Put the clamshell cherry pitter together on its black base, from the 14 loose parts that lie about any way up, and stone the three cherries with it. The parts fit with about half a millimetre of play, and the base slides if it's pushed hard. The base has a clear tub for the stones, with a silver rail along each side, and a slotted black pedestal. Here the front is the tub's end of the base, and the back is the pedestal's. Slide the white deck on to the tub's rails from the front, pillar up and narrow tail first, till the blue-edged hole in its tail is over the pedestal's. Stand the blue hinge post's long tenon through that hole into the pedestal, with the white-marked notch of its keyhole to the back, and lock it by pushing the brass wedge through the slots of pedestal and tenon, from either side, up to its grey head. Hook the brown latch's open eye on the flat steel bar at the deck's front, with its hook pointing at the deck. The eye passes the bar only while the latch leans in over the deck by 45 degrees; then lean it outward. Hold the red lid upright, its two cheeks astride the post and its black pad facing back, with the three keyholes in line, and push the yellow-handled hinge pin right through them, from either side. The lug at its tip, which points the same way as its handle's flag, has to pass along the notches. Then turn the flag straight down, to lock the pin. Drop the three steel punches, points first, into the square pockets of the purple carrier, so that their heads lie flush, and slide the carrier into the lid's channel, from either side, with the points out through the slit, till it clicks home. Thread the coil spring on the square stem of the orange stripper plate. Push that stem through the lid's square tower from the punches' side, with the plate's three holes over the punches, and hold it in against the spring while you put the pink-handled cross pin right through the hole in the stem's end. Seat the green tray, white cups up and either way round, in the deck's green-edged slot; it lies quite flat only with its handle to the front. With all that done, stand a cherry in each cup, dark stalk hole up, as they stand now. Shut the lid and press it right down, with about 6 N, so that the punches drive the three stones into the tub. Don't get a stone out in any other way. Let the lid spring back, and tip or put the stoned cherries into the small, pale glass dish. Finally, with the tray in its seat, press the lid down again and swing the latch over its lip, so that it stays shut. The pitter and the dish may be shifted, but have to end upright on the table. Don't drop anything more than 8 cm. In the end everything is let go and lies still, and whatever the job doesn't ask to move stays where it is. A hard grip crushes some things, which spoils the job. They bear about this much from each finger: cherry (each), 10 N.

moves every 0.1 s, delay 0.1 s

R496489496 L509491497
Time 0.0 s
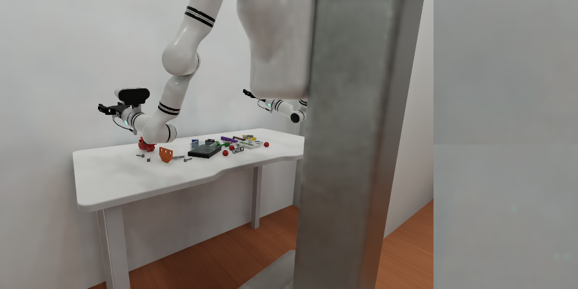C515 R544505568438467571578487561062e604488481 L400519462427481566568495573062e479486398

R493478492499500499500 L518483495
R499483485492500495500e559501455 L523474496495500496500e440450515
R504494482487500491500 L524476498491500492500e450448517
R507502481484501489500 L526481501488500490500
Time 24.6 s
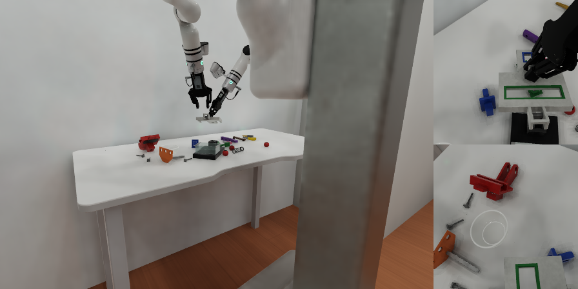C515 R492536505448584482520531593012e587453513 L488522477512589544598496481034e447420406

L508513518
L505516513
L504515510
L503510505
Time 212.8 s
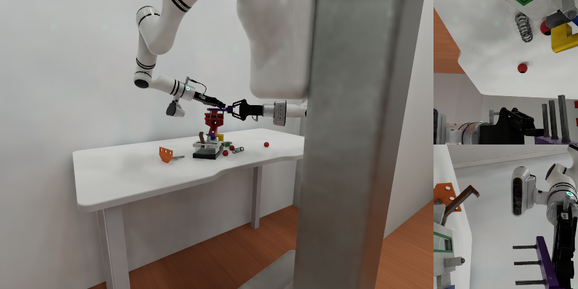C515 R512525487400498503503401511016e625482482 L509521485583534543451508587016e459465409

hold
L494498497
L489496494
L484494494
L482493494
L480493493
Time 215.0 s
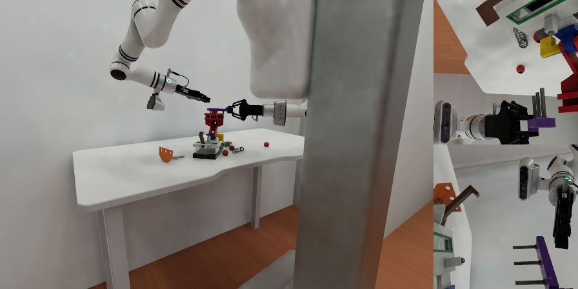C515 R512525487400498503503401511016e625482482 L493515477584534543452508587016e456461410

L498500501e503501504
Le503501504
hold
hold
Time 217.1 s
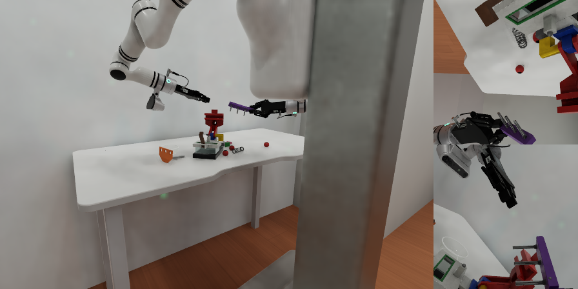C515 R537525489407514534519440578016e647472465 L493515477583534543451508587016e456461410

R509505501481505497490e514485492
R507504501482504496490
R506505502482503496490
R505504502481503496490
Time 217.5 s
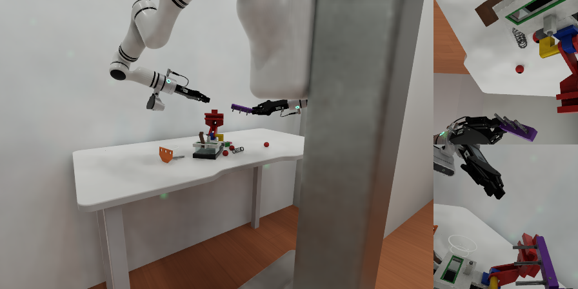C515 R539527489410526534522460589016e651467464 L493515477583534543451508587016e456461410

R503505502481502496490
R501505501482502496490
R498506502482501495490
R496506501481500496490
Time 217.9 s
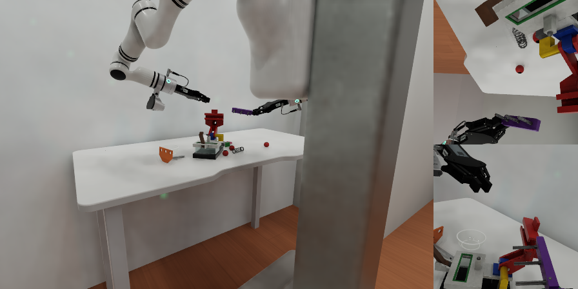C515 R540529491413542527524488596016e653462467 L493515477583534543451508587016e456461410

R494507501482499496490
R492508501484499496490
R489506501491499498490
R489505500
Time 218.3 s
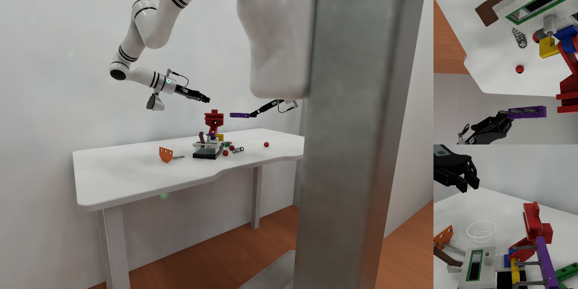C515 R537532492415550518524506597016e653461471 L493515477583534543451508587016e456461410

R491504501
R493504501
R493504501
R495502500
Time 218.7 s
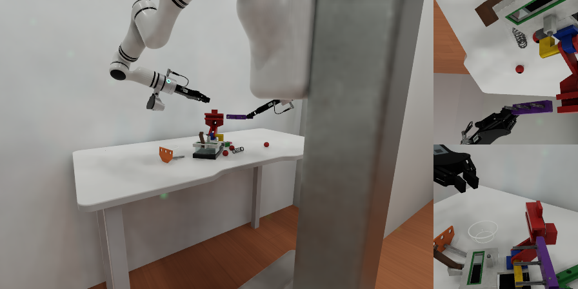C515 R534534492415551516523507597016e651465470 L493515477583534543451508587016e456461410

R495501500
R494501501
R495501501
R498501500
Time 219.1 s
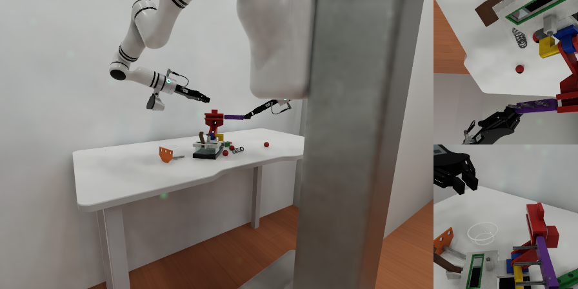C515 R531534492415550516523508597016e649468467 L493515477583534543451508587016e456461410

hold
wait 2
R499500500
R499500501
R499500500
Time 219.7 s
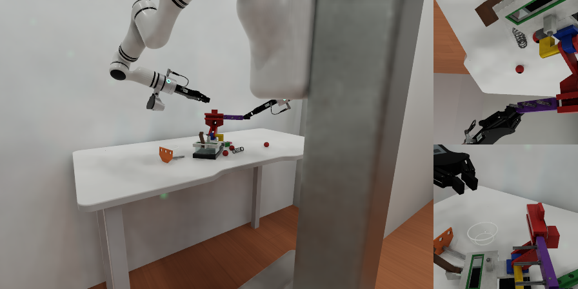C515 R531534493415551516523507597016e649469467 L493515477583534543451508587016e456461410

R499500500
R499500500
R498500501
R498500501
hold
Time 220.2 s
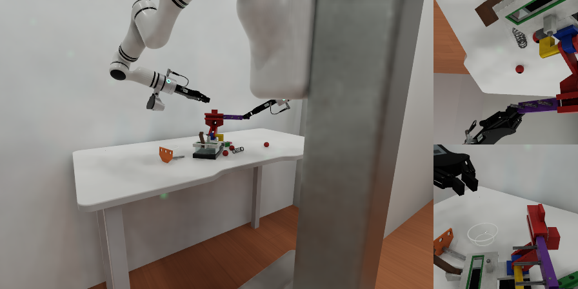C515 R530534493415550516523507597016e648470466 L493515477583534543451508587016e456461410

R499501500
R498501500
R498500500
hold
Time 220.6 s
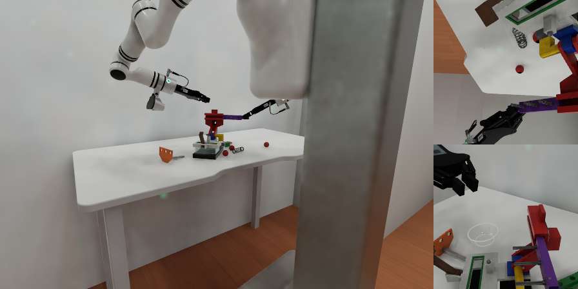C515 R530534493415551516523507597016e648471466 L493515477583534543451508587016e456461410

R498499501
R498499501
R498499500
R498499500
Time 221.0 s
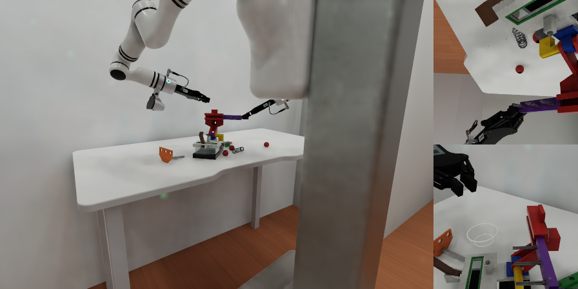C515 R530534493415551516523507597016e647471465 L493515477583534543451508587016e456461410

R498500500
R498500500
hold
hold
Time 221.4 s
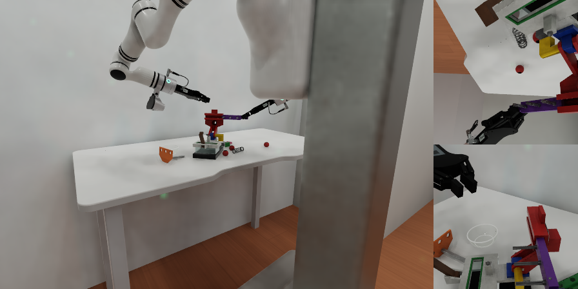C515 R529534493415551516523507597016e647472465 L493515477583534543451508587016e456461410

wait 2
R498499500
R496498501499500499490
R496498500e493509486
R496498499500500499490
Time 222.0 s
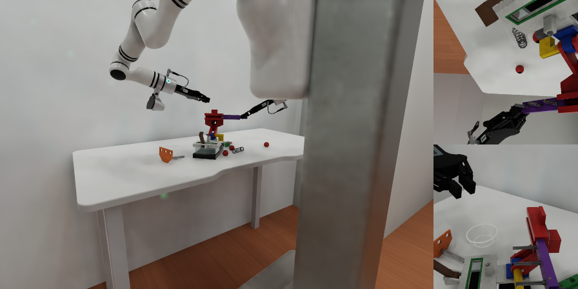C515 R528534494416552516523507597016e645474462 L493515477583534543451508587016e456461410

R494498500
R493498500499500499490
R493498501
R492499501e495505503
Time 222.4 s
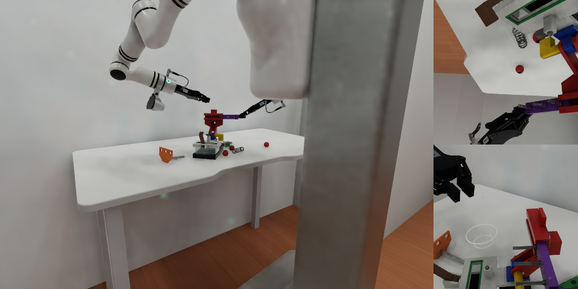C515 R526533494417553516524508597016e643477459 L493515477583534543451508587016e456461410

R495500500e497502504
R495500501
R493500501
R495500501
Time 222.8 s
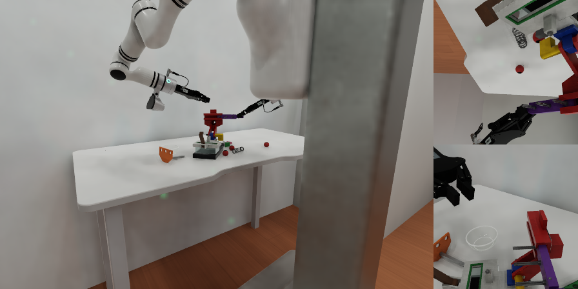C515 R524533495417553516523508597016e641478459 L493515477583534543451508587016e456461410

R498500500
hold
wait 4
R498500501
R496500502500499500490
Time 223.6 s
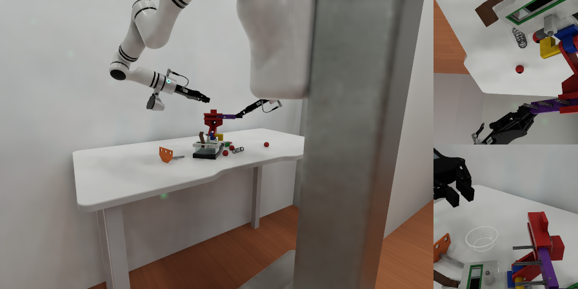C515 R523534495417553516523508597016e640480459 L493515477583534543451508587016e456461410

R495500502
R494499502
R493499502
R492500502
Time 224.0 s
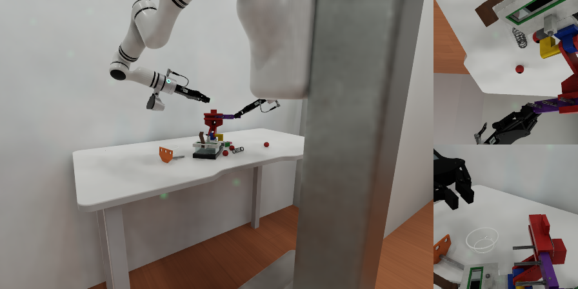C515 R521534495417553515523508597016e638481460 L493515477583534543451508587016e456461410

R492500502
R493500502
R496499502
R496500502
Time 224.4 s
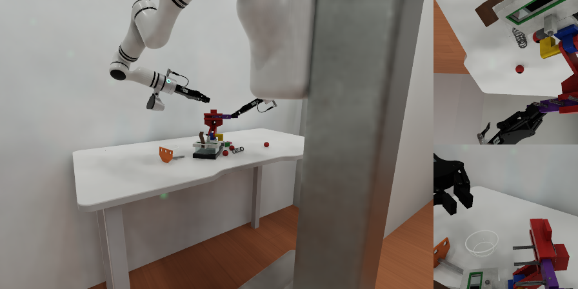C515 R518534496417553515522508597016e635483460 L493515477583534543451508587016e456461410

R494500502
R495500501
R498499501
hold
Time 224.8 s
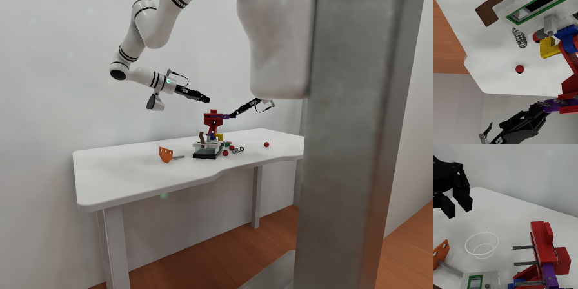C515 R516534496417553515522508597016e634484461 L493515477583534543451508587016e456461410

hold
hold
R498500501
R496500501
R495500501
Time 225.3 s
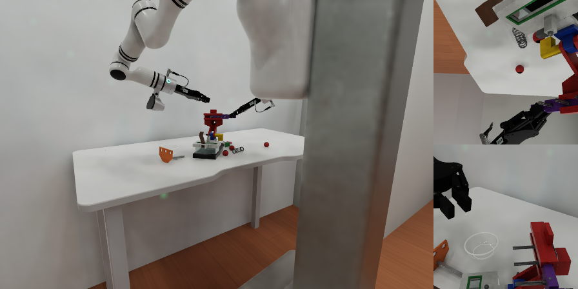C515 R516534497417553515522508597016e633484461 L493515477583534543451508587016e456461410

R494500501
R493500502
R492500502
R492500502
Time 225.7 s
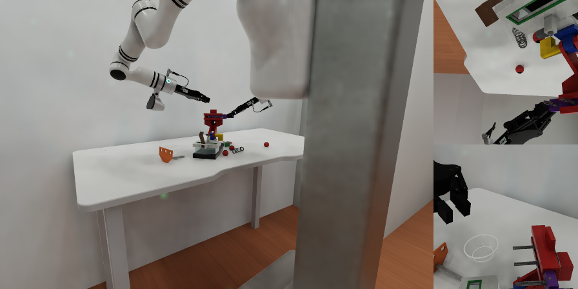C515 R513534497417553515523508597016e630486461 L493515477583534543451508587016e456461410

R492500501
R494500501
R495500501
R495500501500499499490
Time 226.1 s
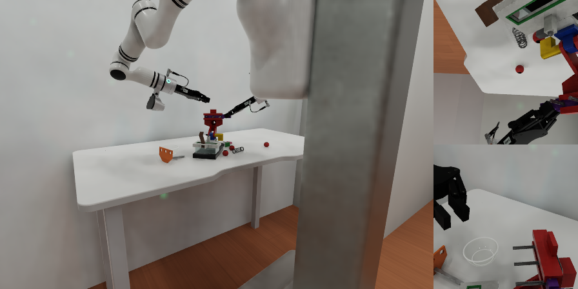C515 R511534498417553515523508597016e628487461 L493515477583534543451508587016e456461410

R495500501
R495500501
R495500501
R496500501
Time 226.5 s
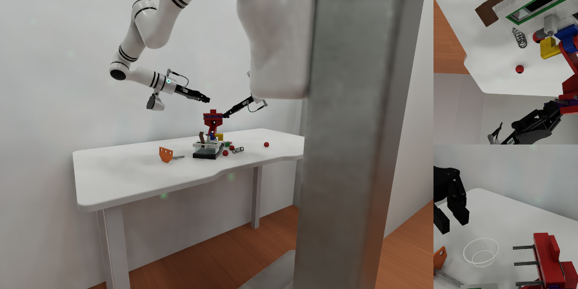C515 R508534498417554514522508597016e626488463 L493515477583534543451508587016e456461410

R495500501
R496500500e499500506
Re501499506
hold
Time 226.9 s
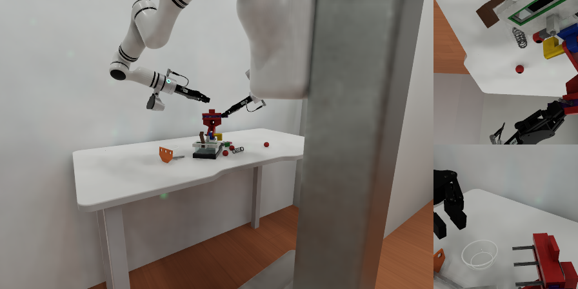C515 R507534499417554515522507597016e625488464 L493515477583534543451508587016e456461410

hold
hold
R500501500
R501501500500499501490
R501501500501499502490
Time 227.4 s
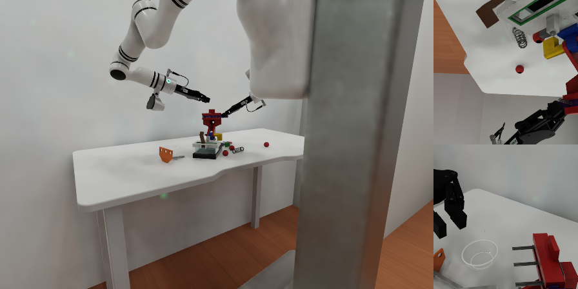C515 R507534499417553514521508597016e626487465 L493515477583534543451508587015e456461410

R501501501501499502490
R502502501500499502490
R502502501500498502490
R502501501
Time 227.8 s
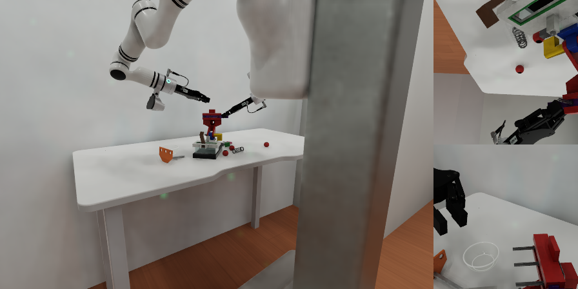C515 R508534499415551513520507598016e628486467 L493515477583534543451508587015e456461410

hold
hold
hold
hold
R500501499500500500514
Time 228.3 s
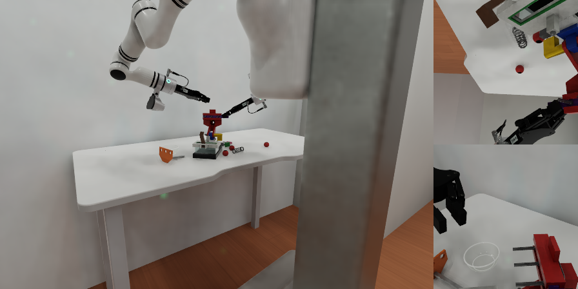C515 R508534499415550513519508598016e629485469 L493515477583534543451508587015e456461410

R500501499500500500511
R500501500500500500507
hold
hold
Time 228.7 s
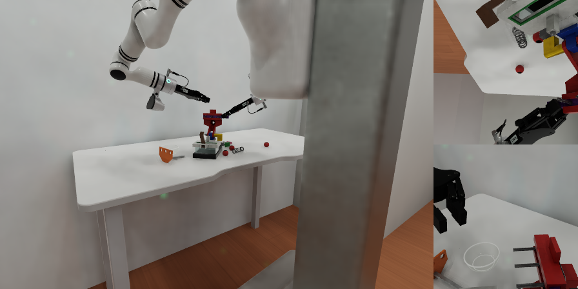C515 R508534499415550513519507598026e629485469 L493515477583534543451508587015e456461410

hold
R505497499
R510494498
R515492498
R518492498
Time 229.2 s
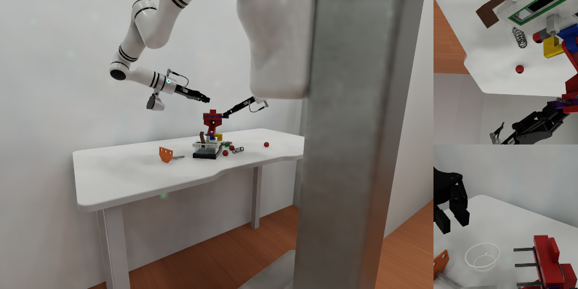C515 R511532499414550513519507598026e632483469 L493515477583534543451508587015e456461410

R519491497
R519491497
R512495499
R505499500
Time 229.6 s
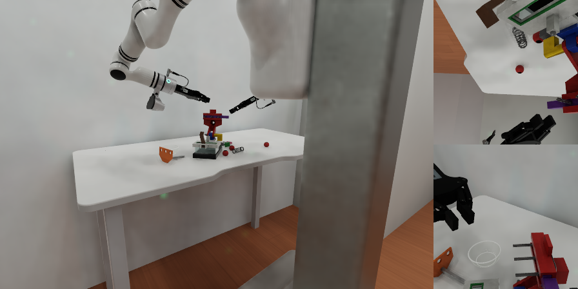C515 R518529498415550513519507598026e638480468 L493515477583534543451508587015e456461410

hold
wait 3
L498502498501501504500
L495505495502503508500
L489509491503504513500
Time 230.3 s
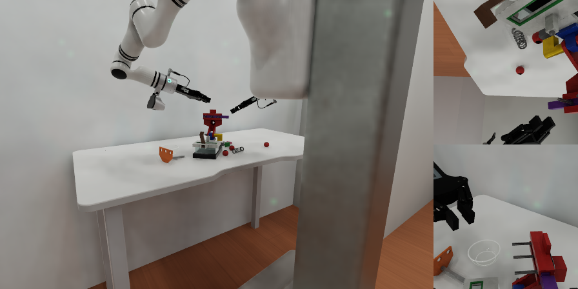C515 R518528498414550513519507598026e638479468 L493516477583537542453504588015e454459407

L487510489504505517500
L485510488505506518500
L484511488504507518500
L485511488503508518500
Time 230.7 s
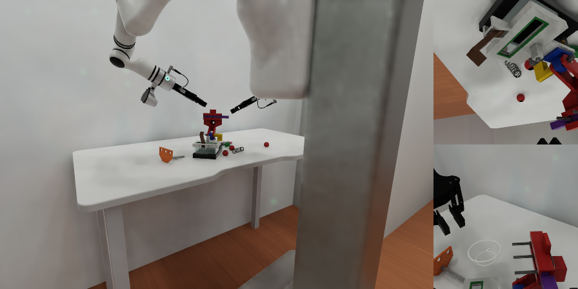C515 R518528498414550513519507598026e638479468 L489520473576552538461490592015e449454400

L486510489503508518500
L486510489503508518500
L486510488503509517500
L485510488502510517500
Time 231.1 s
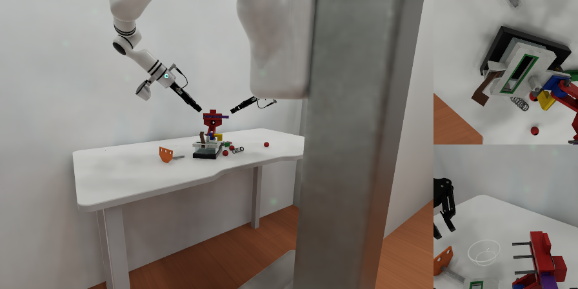C515 R518528498414550513519507598026e638479468 L484524468565569532477478595015e446447396

L486510490502511517500
L487509491502511516500
L486509490501511516500
L486508490500512516500
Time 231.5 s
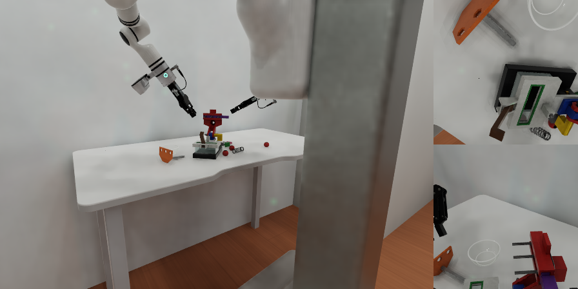C515 R518528498414550513519507598026e638479468 L479529463552582524498473596015e444441395

L487508491500513516500
L488508491500513515500e500491505
L487508491500513514500e500493505
L488509490499513514500
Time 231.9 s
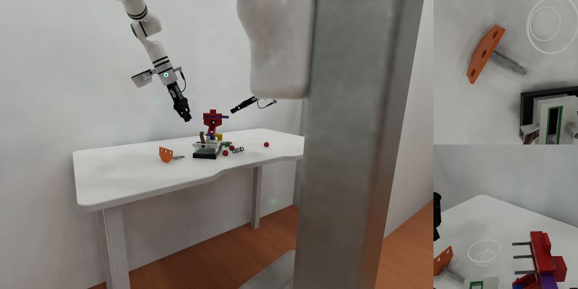C515 R518528498414550513519507598026e638479468 L474533459536592515521476595015e444436398

L488509490498514514500
L488507492497515514500
L488508492497514514500
L491508491496515513500
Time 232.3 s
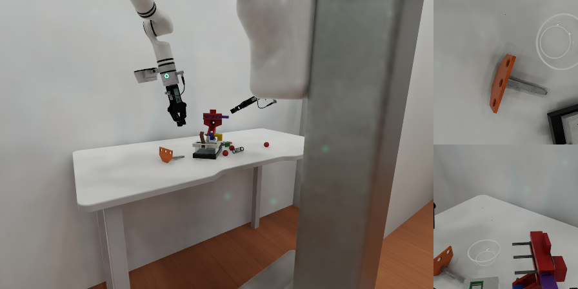C515 R518528498414550513519507598026e638479468 L468538453516599504546489588015e445432403

L492508492496514511500
L496504496498509507500
L496504496497507505500
L494505494497507506500
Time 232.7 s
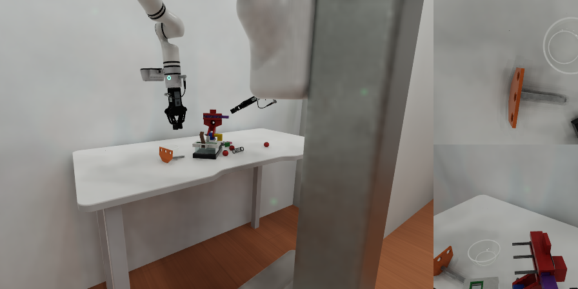C515 R518528498414550513519507598026e638479468 L465540451505600499558498581015e447431408

L495504496497507506500
L497504496497507505500
L499502499499504503500
L498502497498504503500
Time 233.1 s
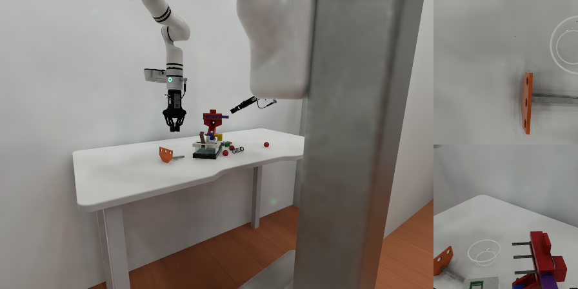C515 R518528498414550513519507598026e638479468 L463542449497600495565506576015e448432412

L496503495497505504500
L497504497498505504500
L499502499499503502500
hold
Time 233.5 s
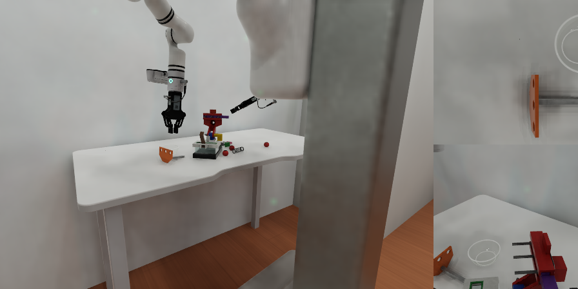C515 R518528498414550513519507598026e638479468 L462543448492599492568511572015e449432414

hold
hold
L499512499
L498524498
L499528496
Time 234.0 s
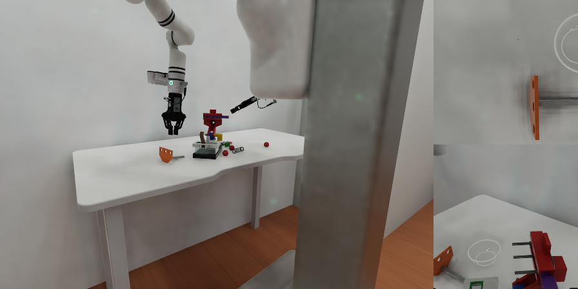C515 R518528498414550513519507598026e638479468 L461548447491599492569512571015e450435415

L500524497
L500515498
L500513499
L499513499
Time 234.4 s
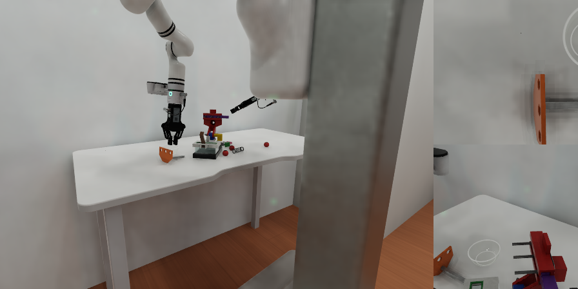C515 R518528498414550513519507598026e638479468 L461555447491599492569512571015e451440415

L500512498
L500509499
L499508499
L499508499
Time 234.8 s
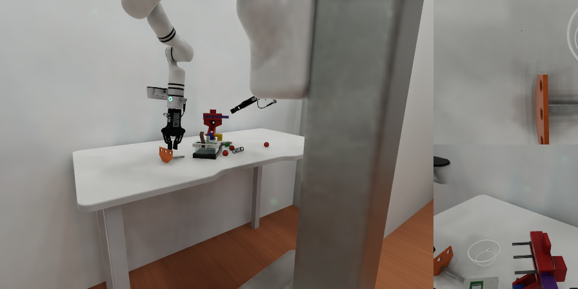C515 R518528498414550513519507598026e638479468 L461559446492599492569512571015e451443415

L499508498
L500506499
L500505499
L500504500500500500494
